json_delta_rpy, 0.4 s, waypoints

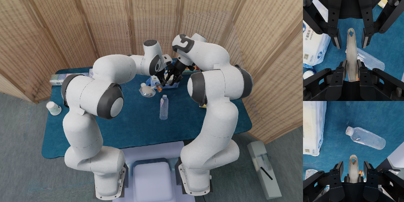R 508 -134 193, -34 50 -80, -91 -40 14, 42. L 488 -85 202, -7 -23 -97, -91 -38 15, 19. Camera -186 15 1154, 50 -2 -87, -4 -100 0

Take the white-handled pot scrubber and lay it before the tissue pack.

{"right": {"position": {"x": -0.5, "y": -1.1, "z": 0.1}, "rotation": {"roll": -0.2, "pitch": 0.1, "yaw": 0.4}, "grip": 0.00}, "left": {"position": {"x": -0.5, "y": -0.7, "z": 0.1}, "rotation": {"roll": 0.0, "pitch": -0.1, "yaw": -0.2}, "grip": 0.00}}
